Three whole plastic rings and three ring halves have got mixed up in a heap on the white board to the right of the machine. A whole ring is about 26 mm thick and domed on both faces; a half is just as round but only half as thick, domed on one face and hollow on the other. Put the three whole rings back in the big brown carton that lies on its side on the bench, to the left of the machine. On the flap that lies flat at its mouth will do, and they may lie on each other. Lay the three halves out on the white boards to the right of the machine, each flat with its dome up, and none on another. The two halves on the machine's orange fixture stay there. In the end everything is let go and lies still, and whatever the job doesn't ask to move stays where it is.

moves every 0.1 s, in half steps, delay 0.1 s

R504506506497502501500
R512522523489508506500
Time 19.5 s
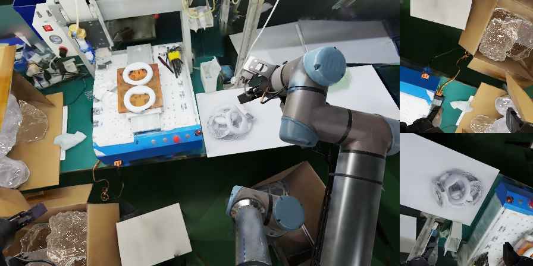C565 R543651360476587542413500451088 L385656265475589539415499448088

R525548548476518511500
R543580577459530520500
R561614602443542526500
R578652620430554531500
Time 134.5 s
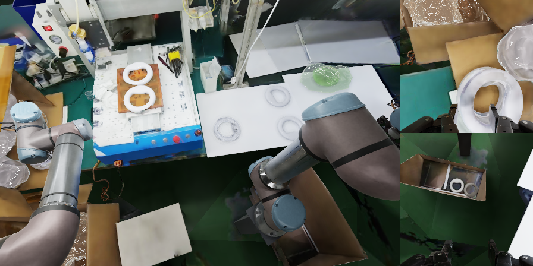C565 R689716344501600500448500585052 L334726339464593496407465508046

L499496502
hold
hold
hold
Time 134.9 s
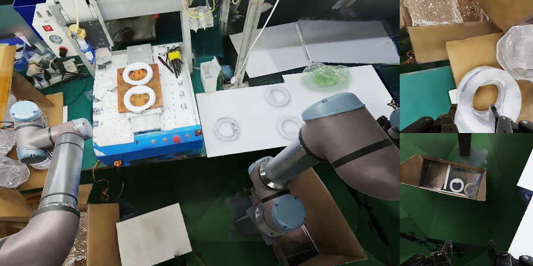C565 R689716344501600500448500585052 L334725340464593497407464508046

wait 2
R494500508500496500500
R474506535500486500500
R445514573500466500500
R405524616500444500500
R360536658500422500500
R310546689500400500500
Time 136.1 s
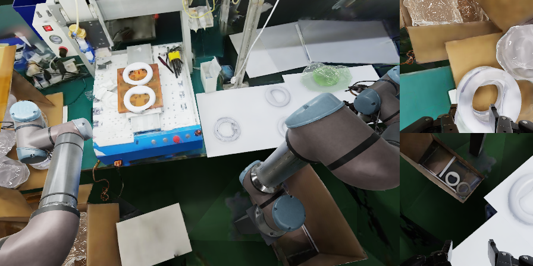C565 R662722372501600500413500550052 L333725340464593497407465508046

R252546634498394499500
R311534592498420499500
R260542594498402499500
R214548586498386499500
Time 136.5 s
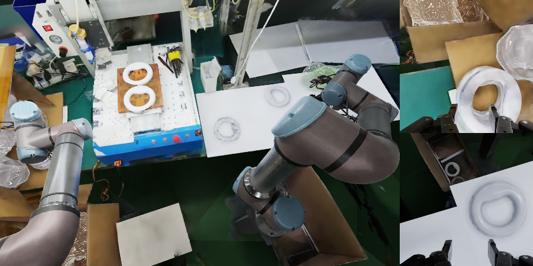C565 R636727388501600500401501512052 L333725340464593497407465508046

R260542566499406502500
R222546552499392502500
R294534530500420500500
R256540516500408500500
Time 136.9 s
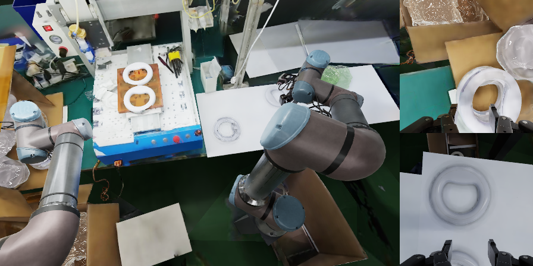C565 R605732397500600500405500470052 L333725340464593497407465508046

R231542499498398499500
R281536494498416499500
R266538477498410499500
R273536463498410499500
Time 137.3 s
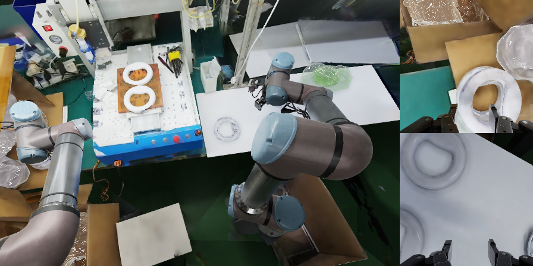C565 R576737399500600500423500436052 L333725340464593497407465508046

R279536452500412500500
R303532447500422500500
R350526454500440500500
R401518467500460500500
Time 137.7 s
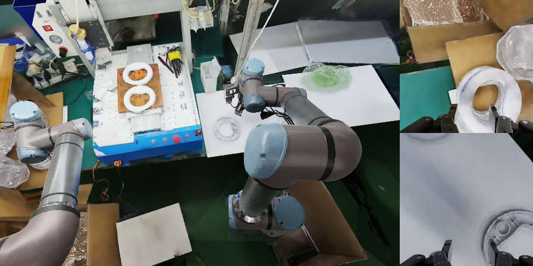C565 R551741394501600500450500414052 L333725340464593497407465508046

R441510480500476500500
R470506489500488500500
R485504494500494500500
R494502498
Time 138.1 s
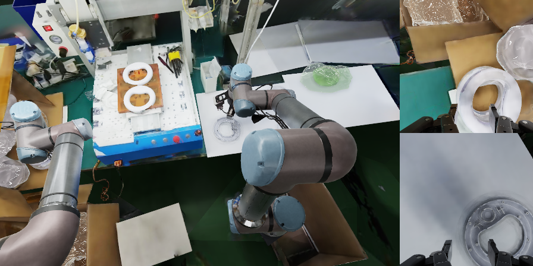C565 R541742391501600500461500408052 L333725340464593497407465508046

hold
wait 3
R496510500500490500500
R493520501500480500500
R489528500499470502500
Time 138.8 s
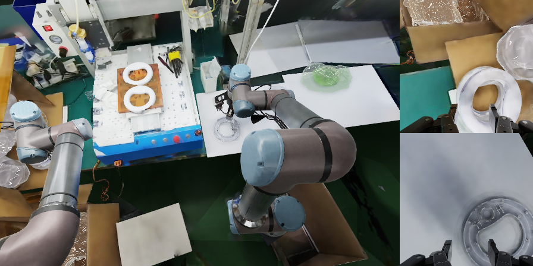C565 R541743391501600500463500407052 L333725340464593497407465508046

R487534501499462502500
R487536501499460502500
R487538501499462502500
R489540500500472500500
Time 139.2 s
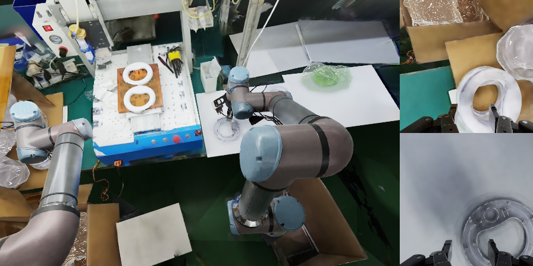C565 R539746391500600500477500403052 L333725340464593497407465508046

R491540501500480500500
R494540500500490500500
R496540500
R497530501
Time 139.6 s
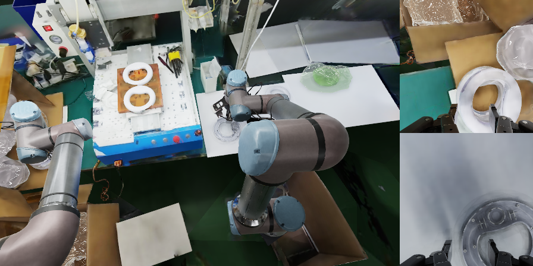C565 R538751391500600500486500401052 L333725340464593497407465508046

R500524500
R500520500
R500514500502500501460
R500510500502500501460
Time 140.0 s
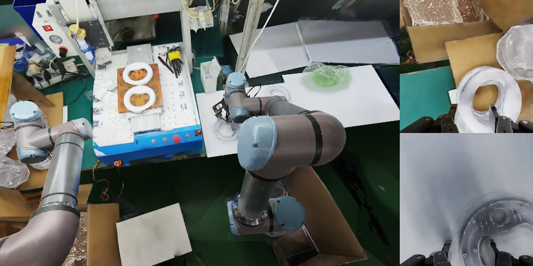C565 R538754391500600500487500401052 L333725340464593497407465508046

R500506500500500500460
hold
R500502500500500500461
R500500500500500500473
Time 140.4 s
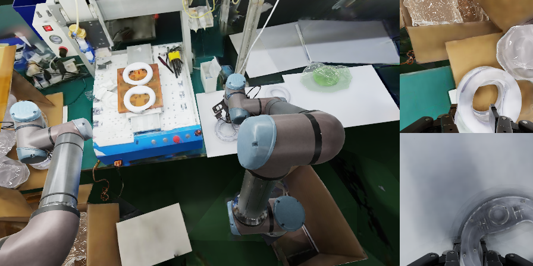C565 R538756391500600500487500401027 L333726340464593497407465508046

R499492502500500500473
R499482502500500500473
R500474500
R501466503
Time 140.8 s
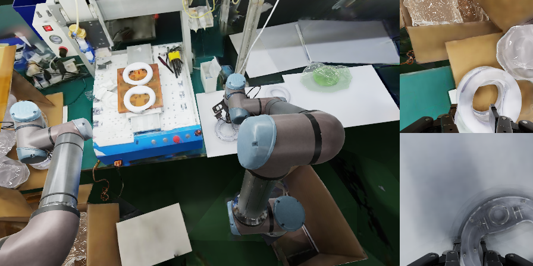C565 R538755391500600500487500401027 L333726340464593497407465508046

R501462503
R501460503
R501460503
R501460503
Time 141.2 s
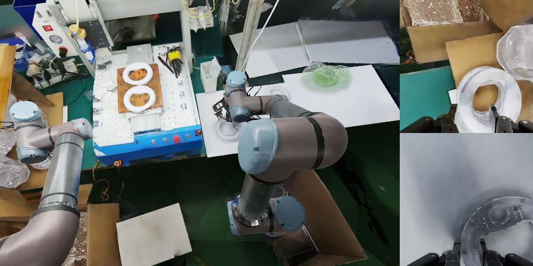C565 R538751391500600500487500401027 L333726340464593497407465508046

R499468502
R499476502
R499484502
R499490502
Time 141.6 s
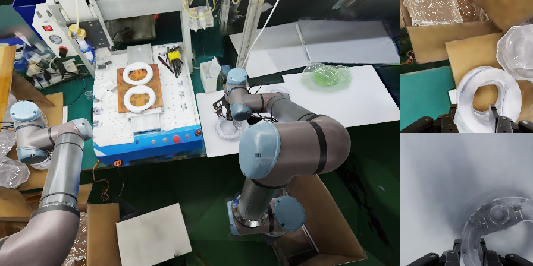C565 R538748391500600500487500401027 L333726340464593497407465508046

R499492502
R499494502
R500496500
hold
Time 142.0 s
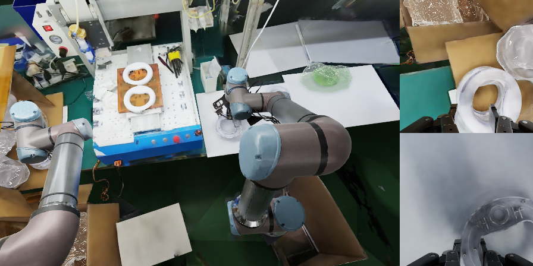C565 R538747391500600500487500401027 L333726340464593497407465508046

hold
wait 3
R502496496499504502490
R502474490500514506490
R504444480500532511490
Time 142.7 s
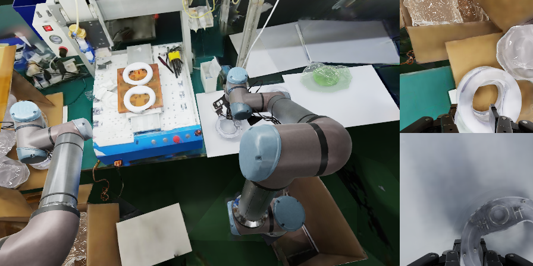C565 R538746391500600500487500401027 L333726340464593497407465508046

R506408466497552518490
R507376448494570524490
R505352432492584529490
R502336418490594533490
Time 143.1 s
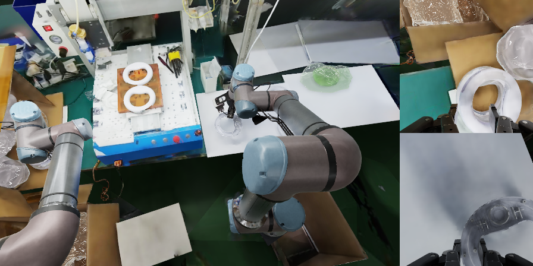C565 R538737387493600500469498405027 L333726340464593497407465508046

R498334408488598534490
R493340404488598534490
R490356405487590531490
R488380415486578527490
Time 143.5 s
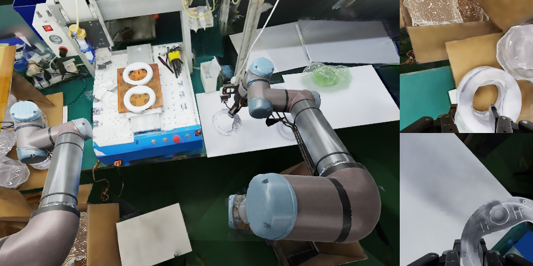C565 R538717377480598501435488425027 L333725340464593497407465508046

R489410434489558521490
R493442456492538514490
R496468474494522508490
R497484486498512504490
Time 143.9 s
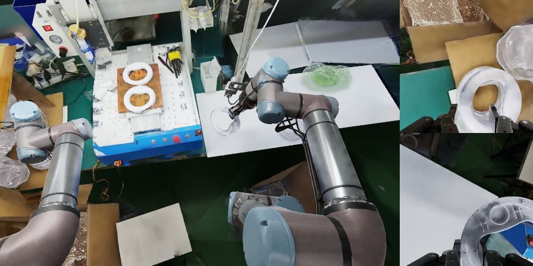C565 R537705369471596503420478445027 L333725340464593497407465508046

R499492493499506502490
R499496497
hold
hold
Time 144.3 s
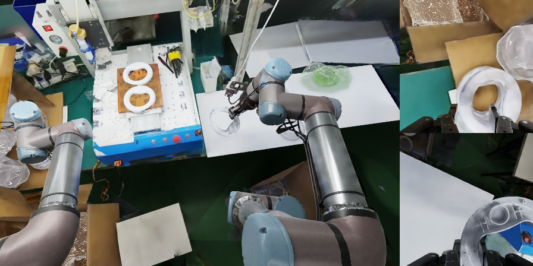C565 R537704368470595504418476448027 L333725340464593497407465508046

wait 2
L513494505502504501500
L542478518508512501500
L588456537519526501500
L647430553530542502500
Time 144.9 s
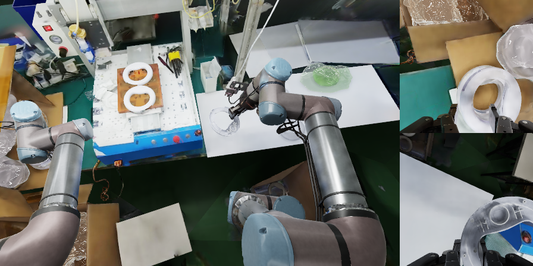C565 R537704368470595504418476448027 L335724340464593498407464509046

L700404561540558502500
L748382559550570504500
L703404543540558504500
L726396526546564504500
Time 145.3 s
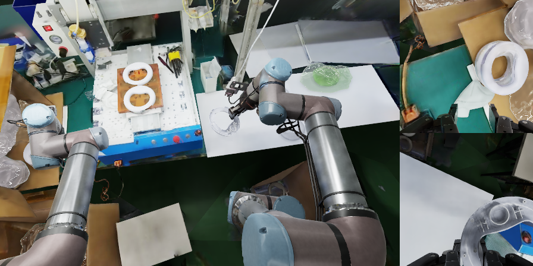C565 R537704368470595504418476448027 L356714347465592520411461523046

L741390506548570505500
L694414499540556504500
L709406482543562505500
L708408464544562503500
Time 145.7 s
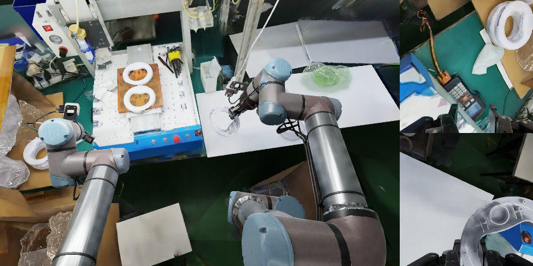C565 R537704368470595504418476448027 L382701350472585545419454537046

L707410451546562504500
L688418445542558505500
L645438450533546503500
L596460462523530503500
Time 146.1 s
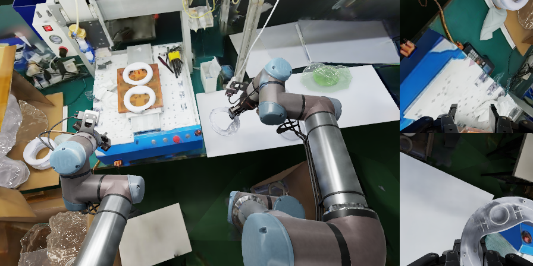C565 R537704368470595504418476448027 L406691345484574565431445547046

L556478476514518502500
L530490486506510500500
L516496494
L508500497
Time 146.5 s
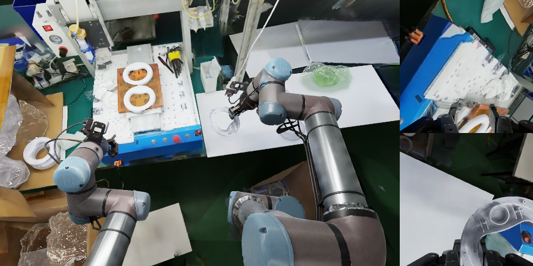C565 R537704368470595504418476448027 L415687342490569572436441549046

L504502500
hold
hold
hold
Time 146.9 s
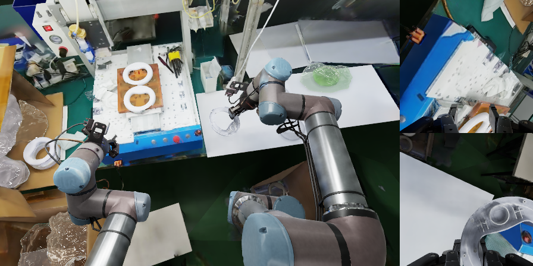C565 R537704368470595504418476448027 L416687341491569572437440549046

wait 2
L505502504502502501500
L523504516503510503500
L554506531508522508500
L592510550514538513500
L632514562521554517500
L671516572527568522500
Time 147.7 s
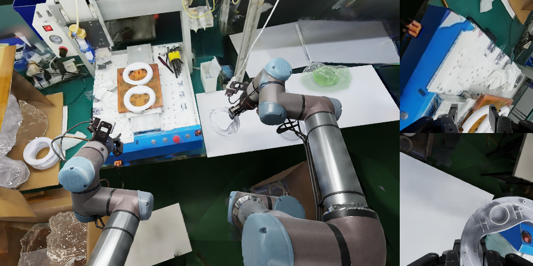C565 R537704368470595504418476448027 L422687345496567574442437553046

L704518571534580527500
L732520563541588532500
L752522550547594537500
L765522530554596538500
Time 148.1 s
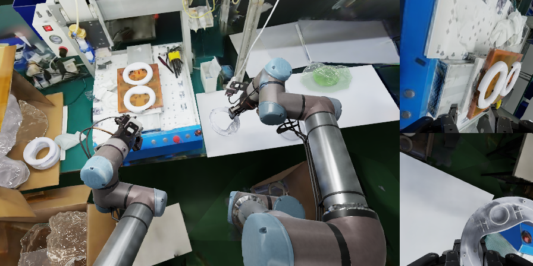C565 R537704368470595504418476448027 L445689354514557581467425558046

L704518515542574529500
L705518498546572530500
L702518479550570530500
L711518463557572530500
